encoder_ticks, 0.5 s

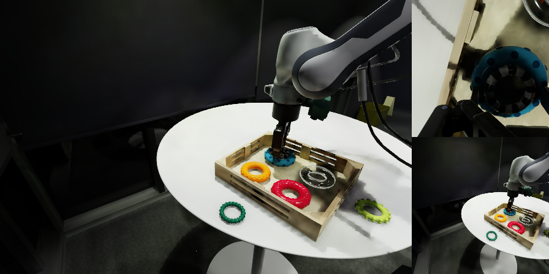R joints -8 34 17 -104 -15 135 -12, 646 86 41, 0 1 -100, -50 87 0, 75. Camera 279 551 396, 77 -42 -48, -49 -87 -4
1953,2430,2245,861,1875,3582,1914,75

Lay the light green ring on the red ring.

1928,2302,2265,737,1912,3584,1897,86
